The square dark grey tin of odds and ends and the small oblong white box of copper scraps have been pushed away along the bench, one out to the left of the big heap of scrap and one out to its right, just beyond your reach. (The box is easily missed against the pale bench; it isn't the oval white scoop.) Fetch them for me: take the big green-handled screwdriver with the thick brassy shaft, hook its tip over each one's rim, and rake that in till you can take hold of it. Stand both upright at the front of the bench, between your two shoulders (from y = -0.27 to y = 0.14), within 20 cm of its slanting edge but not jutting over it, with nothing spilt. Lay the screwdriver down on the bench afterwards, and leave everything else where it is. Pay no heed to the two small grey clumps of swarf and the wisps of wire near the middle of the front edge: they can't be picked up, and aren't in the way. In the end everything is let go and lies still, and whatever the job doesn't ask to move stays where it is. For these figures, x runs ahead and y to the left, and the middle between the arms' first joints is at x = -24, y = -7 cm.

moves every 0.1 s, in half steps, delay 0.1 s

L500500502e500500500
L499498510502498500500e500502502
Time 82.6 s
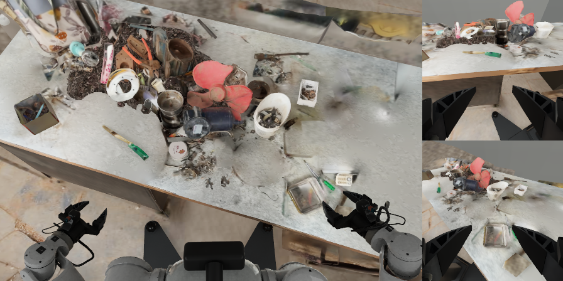C565 R602750315466558574591502541080e598717194 L399780317530558576593502462081e432764213

L500498520506498499500e501504506
L501496530508498499500e499506510
L500496538510496499500e499506512
L501492548512494497500e500508516
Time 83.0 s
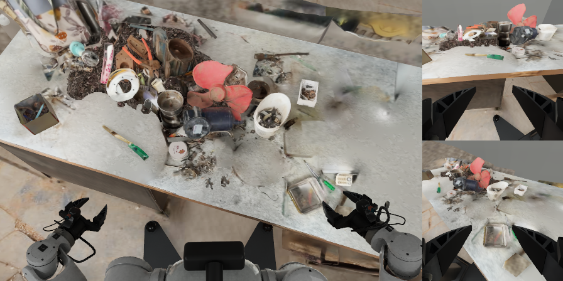C565 R602750315466558574591502541080e598717194 L398780322528554580594504465081e432765215

L501492554514492497500e500510518
L500488562516492496500e500510522
L500488566516490496500e498512524
L501486572518488494500e499512526
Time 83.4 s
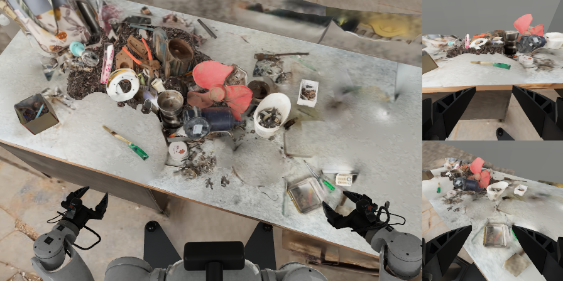C565 R602750315466558574591502541080e598717194 L397778334522544587596505473081e432767219

L503484576519488492500e499512530
L504482578517488492500e499512532
L504480580517486492500e499512534
L504480582517484490500e500512536
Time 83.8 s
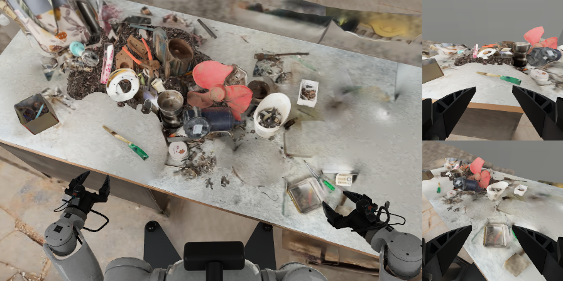C565 R602750315466558574591502541080e598717194 L397775348516533593598503482081e433769224

L506482580517482488500e502512536
L508482580515482488500e502512538
L510486577513482487500e500510540
L511486575513480487500e500510540
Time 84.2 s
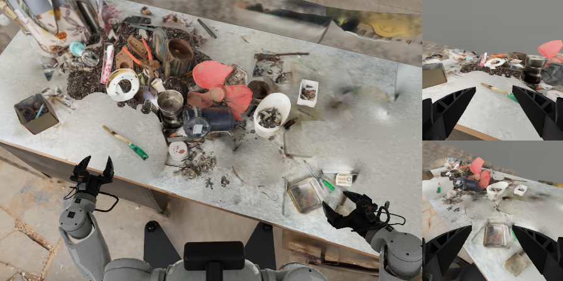C565 R602750315466558574591502541080e598717194 L397772366502521598600495499081e433772232

L513490573509480485500e500508542
L519496569507480485500e500508544
L519498567505480485500e500506544
L524504560502480484500e500504544
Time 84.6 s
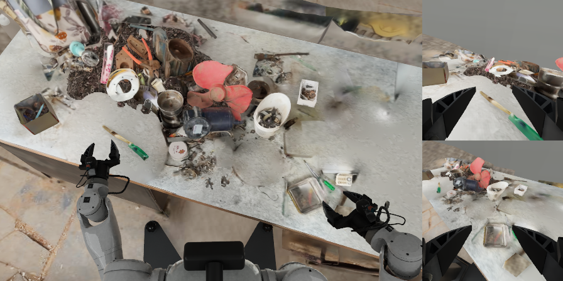C565 R602750315466558574591502541080e598717194 L398771378489517598598485513081e433773239

L526508556499480486500e500504544
L529514551497482486500e500502544
L531516545495482486500e500500544
L532520537491480487500e500500544
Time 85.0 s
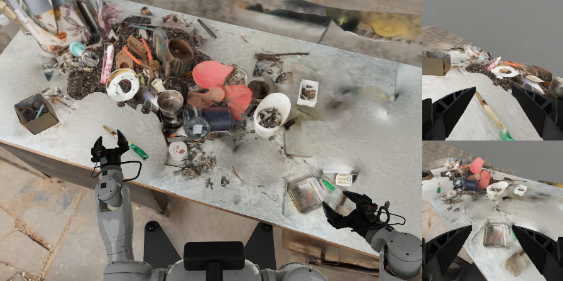C565 R602750315466558574591502541080e598717194 L403775389474522594591474531081e433774249

L537522533491482489500e500498544
L539524526489484491500e500496542
L538528518485484493500e500496540
L537526512485484495500e500494540
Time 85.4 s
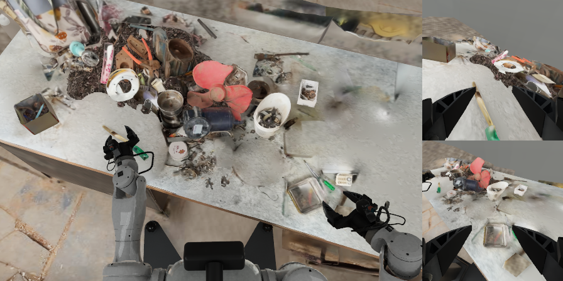C565 R602750315466558574591502541080e598717194 L409782393463533587584472547081e434773257

L537526506483484496500e502494538
L536526500484486498500e502494538
L534522497484488500500e499492534
L531522491482486502500e499492534
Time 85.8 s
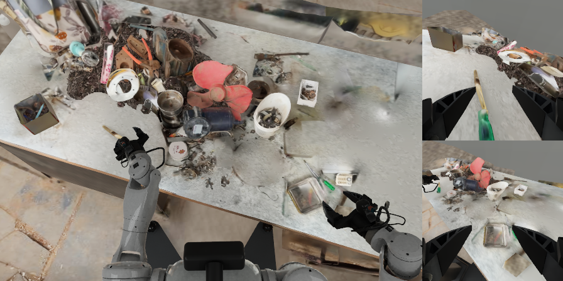C565 R602750315466558574591502541080e598717194 L416789392454545577577477560081e434772264

L527518487482486502500e501492532
L527516485484490504500e501492528
L523512484486490503500e500492524
L520512480486490503500e500492524
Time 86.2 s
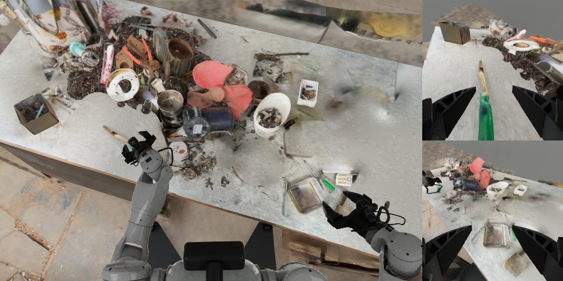C565 R602750315466558574591502541080e598717194 L420792389447552567571485568081e434771269

L516508482486492505500e500492522
L512506483486492505500e500492520
L511504485488492505500e500492518
L509500487492494505500e499494514
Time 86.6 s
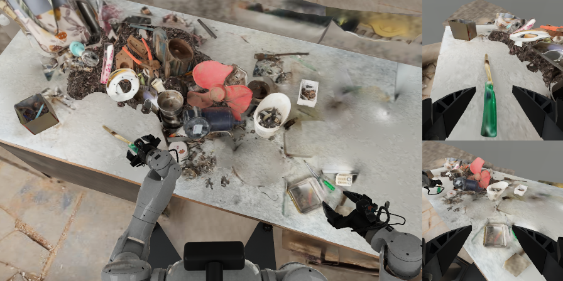C565 R602750315466558574591502541080e598717194 L423795384440557556566496575081e434769274

L507500489494496505500e499496508
L503500492496498504500e497496506
L502500496e498498504
Le498498502
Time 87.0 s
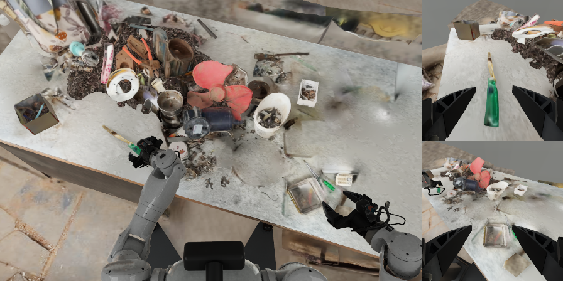C565 R602750315466558574591502541080e598717194 L424795382438557553565499576081e434768275

hold
hold
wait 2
L496512502498500500475
L494522505498500500475
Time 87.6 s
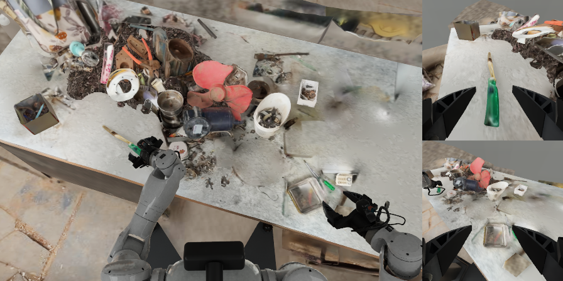C565 R602750315466558574591502541080e598717194 L424796382437557553565500576071e434768275

L492528505500500500485
L490528505e523510488
L490530503e527512487
L498538496
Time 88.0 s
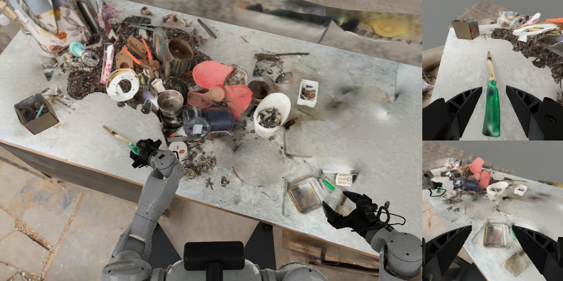C565 R602750315466558574591502541080e598717194 L422800384437556554565500576056e436769275

L494532501
L494524501
L496512500498500500460e514504495
L500504500500500500460e514504495
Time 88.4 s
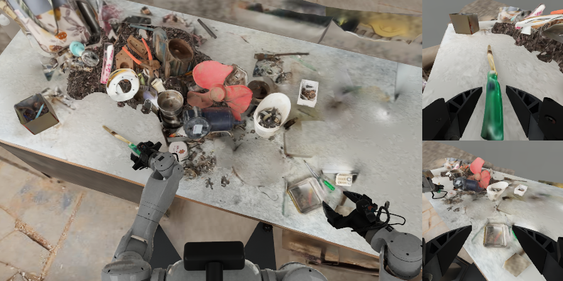C565 R602750315466558574591502541080e598717194 L421805384437557553565500576049e437770274

L504506498500500498460
L502506498500500498474
L502506498498500498474
L502506498498500498474
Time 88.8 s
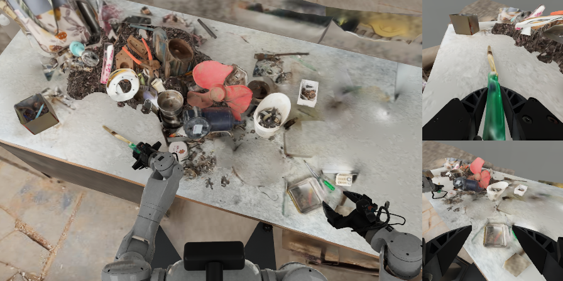C565 R602750315466558574591502541080e598717194 L421805384437557553565500576028e439770274

L502494498
L502482498
L502474500511500491490
L502474502524500482490e504514463
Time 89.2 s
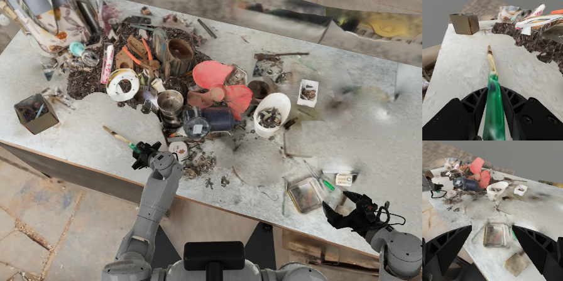C565 R602750315466558574591502541080e598717194 L422802384439557555565496576028e439771272

L496480498528500477490e503516453
L499486494526498475490
L500484496526500477490
L498480498526500477490
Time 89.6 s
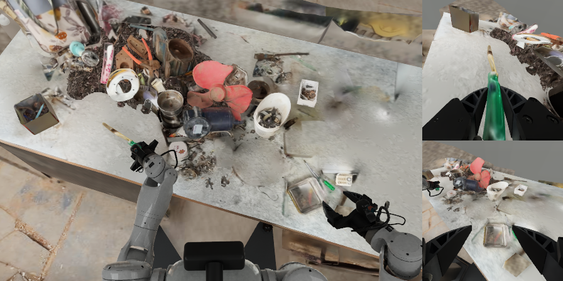C565 R602750315466558574591502541080e598717194 L423798385449555567562470572028e438773264

L493482495526498477490
L496480496526498477490
L495490494515500488490
L496498496
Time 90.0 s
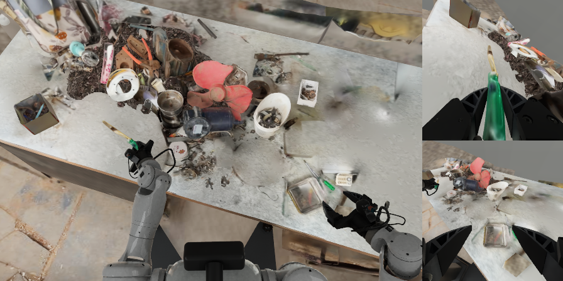C565 R602750315466558574591502541080e598717194 L422794385456550574557451566028e438774258

hold
L496498500
L496498500
L496498500
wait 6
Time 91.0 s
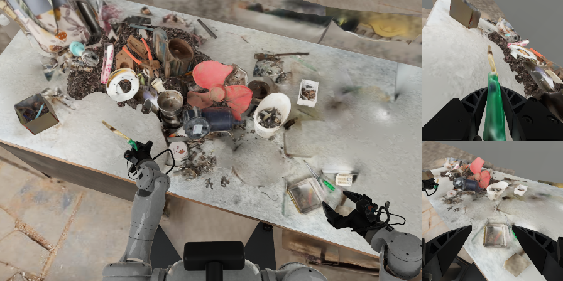C565 R602750315466558574591502541080e598717194 L422794384456549575556450566028e437774259

L481488510502496496490e497498510
L429460533509486485490e488492537
L367420559519474472490e477480569
L332382569529466463490e468470587
L331364563534466458490e467462590
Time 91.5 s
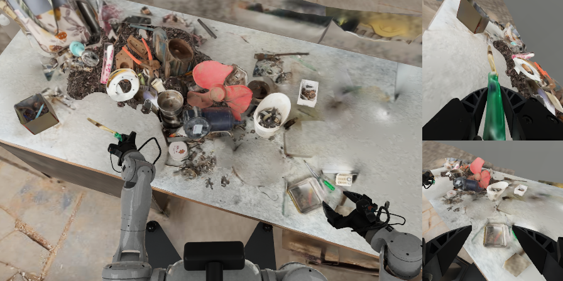C565 R602750315466558574591502541080e598717194 L400783393454550573535434567028e434771267

L358370546534474460490e471462577
L408410527526484473490e481472548
L463458512511494489490e492488521
L496490504
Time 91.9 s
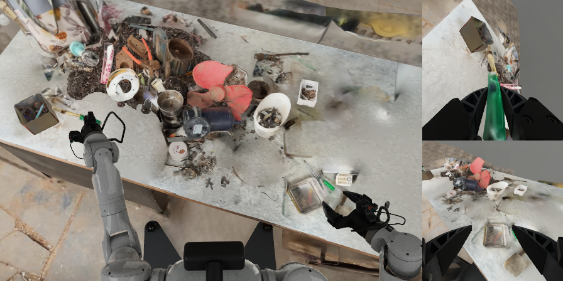C565 R602750315466558574591502541080e598717194 L380765399454547575512419557028e429766278

L504498502
hold
L502498502
L502498502
L504498502
L504498502
L504498502
L504498502
L504498502
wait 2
L485488510505494493490e497492512
L440460524521480470490e488472541
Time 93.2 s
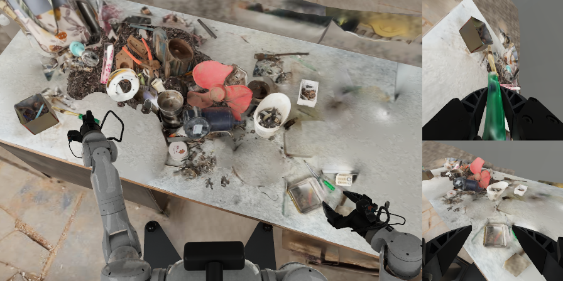C565 R602750315466558574591502541080e598717194 L379764400454547576509418557028e428763282

L387426535537464444490e477446573
L359398536549454425490e467420590
L373392535552456417490e466410586
L402408526545464425490e471414569
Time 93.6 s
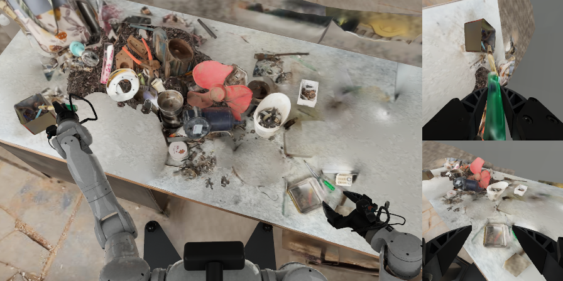C565 R602750315466558574591502541080e598717194 L356749407456547577452416525028e425753293

L441436516529478451490e480440542
L477470506512492479490e490472517
L494492503504498496490
L498500500
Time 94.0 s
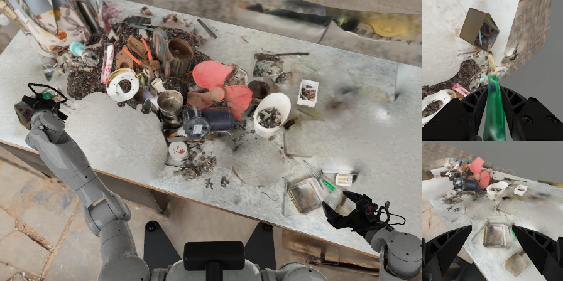C565 R602750315466558574591502541080e598717194 L349741409459546579434426509028e422744300

hold
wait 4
L498514498
L498526498
L500534500
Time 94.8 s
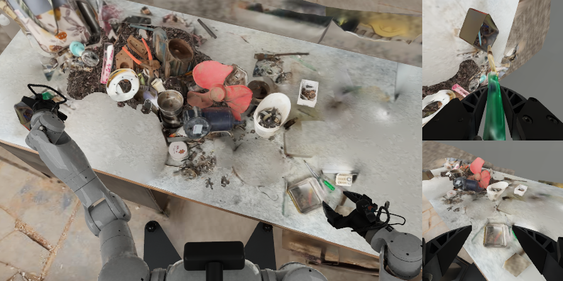C565 R602750315466558574591502541080e598717194 L348743409459545579434426508028e422745300

L502534500
L502528500
L502528500
L500530500
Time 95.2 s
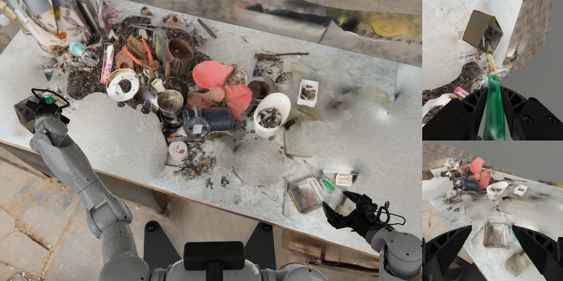C565 R602750315466558574591502541080e598717194 L349748409459546579434426508028e422747299

L500532500
L500532500
L502528500
L506522497
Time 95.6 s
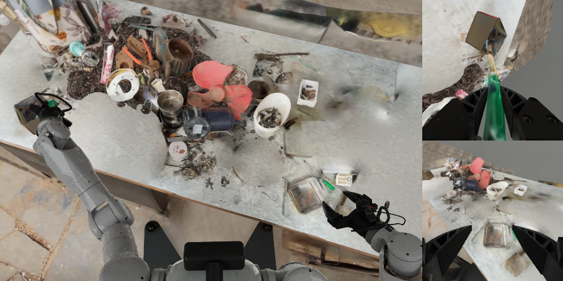C565 R602750315466558574591502541080e598717194 L348754409459546579434426508028e423748297

L510518497
L520510494
L525508492
L529508491
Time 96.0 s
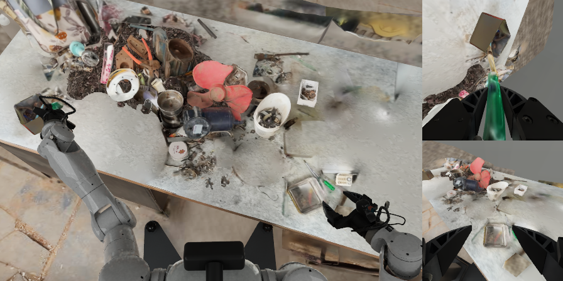C565 R602750315466558574591502541080e598717194 L352757407459545579434426508028e426752296

L529508489
L531510491
L522510496
L524510496496502498490
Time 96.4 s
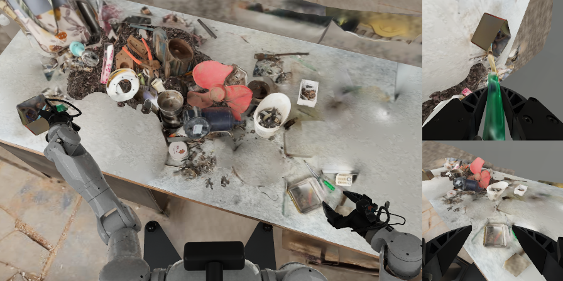C565 R602750315466558574591502541080e598717194 L356757406458545579434425507028e429755294

L529508491496504498490
L535508493496504500490
L535510491496504502490
L535508493496504500490
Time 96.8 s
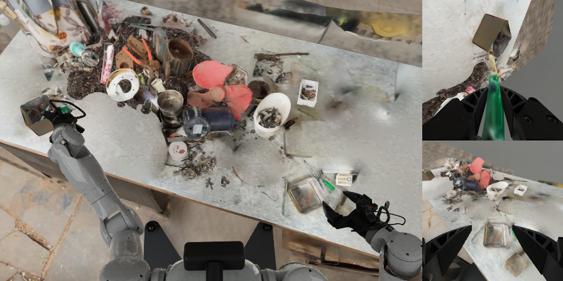C565 R602750315466558574591502541080e598717194 L361757404459546579434425510028e431757292

L533508491496504500490
L533508493
L533508491496504500490
L533508491496504500490
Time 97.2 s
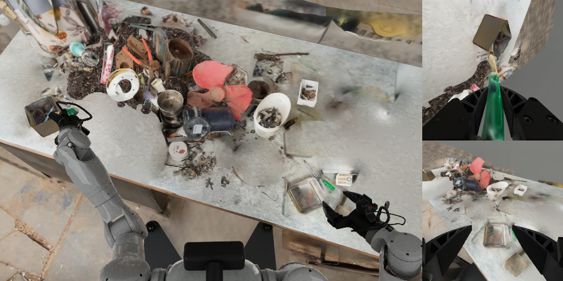C565 R602750315466558574591502541080e598717194 L366757402460547579435425512028e433760290

L533508491496504500490
L535508493496504500490
L535508493496504500490
L535508491496504500490
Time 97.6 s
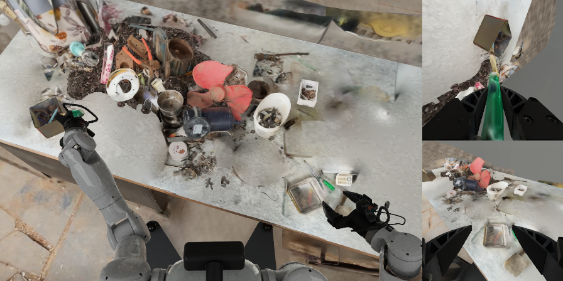C565 R602750315466558574591502541080e598717194 L371757400461548579436425514028e435762288

L533510491
L533510491496504500490
L533508491494504501490
L533508491496504500490
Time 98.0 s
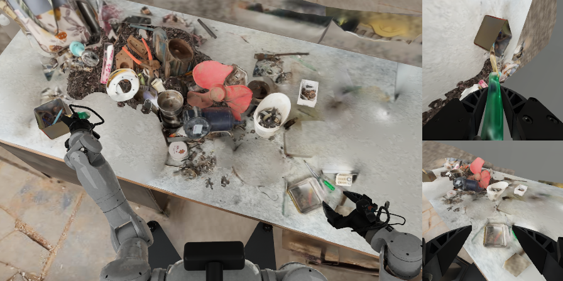C565 R602750315466558574591502541080e598717194 L377757398462549579437424516028e437764286

L535508493496504500490
L535510491
L535508491496504500490
L533508491496506500490
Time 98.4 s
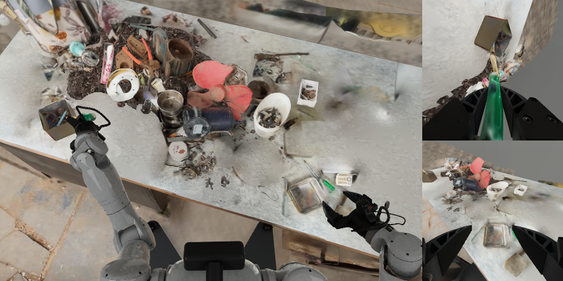C565 R602750315466558574591502541080e598717194 L382757396463550578438424519028e439765284

L533510493496504500490
L535510491
L537510490496504498490
L535510491496506498490
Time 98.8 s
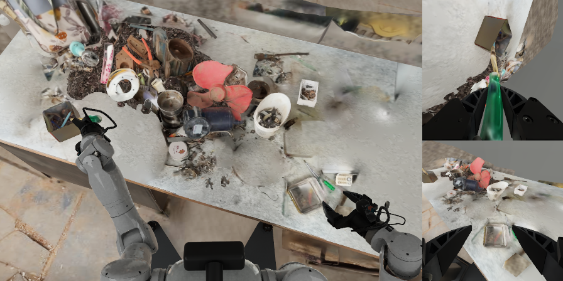C565 R602750315466558574591502541080e598717194 L388758394464550578439424521028e441767282

L535508491496504500490
L535508491496504500490
L535508491496504500490
L533508491496504500490
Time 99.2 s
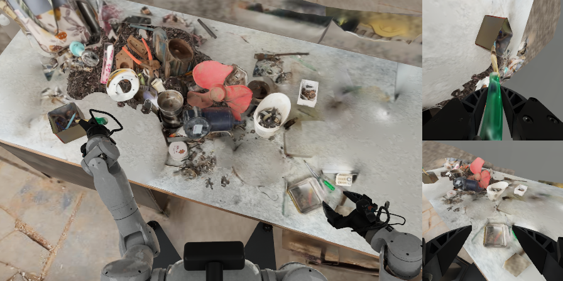C565 R602750315466558574591502541080e598717194 L394758392465552578440424523028e443768280

L535510491496504500490
L533510491496504500490
L535508491496504498490
L535508491496504498490
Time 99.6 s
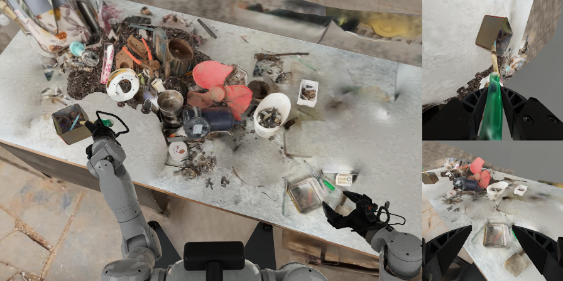C565 R602750315466558574591502541080e598717194 L400758390466552578441423526028e445769278

L537510490494504501490
L535510491494504501490
L535508491
L533508489496504498490
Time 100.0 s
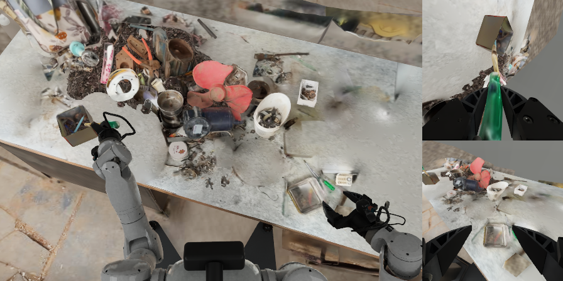C565 R602750315466558574591502541080e598717194 L405758388467554577442424528028e446770276

L535510491496504500490
L533510491
L533508491496504498490
L529508491496504498490
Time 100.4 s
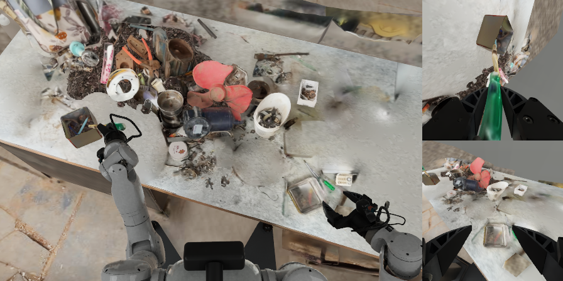C565 R602750315466558574591502541080e598717194 L411758386467555577443424530029e448771275

L527508493
L525508493496504500490
L522508494
L512500497497506512490
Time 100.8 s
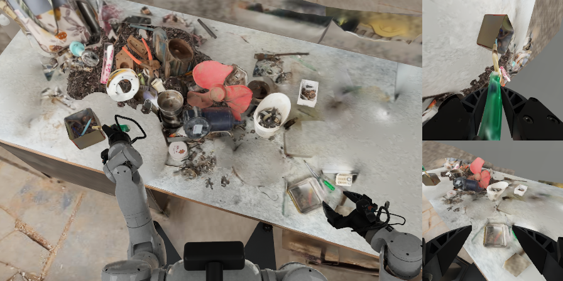C565 R602750315466558574591502541080e598717194 L414758385468555577444424532029e448771273

L506492499499510526490
L502482500499510534490
L500480498499510534490
L500480500499510534490
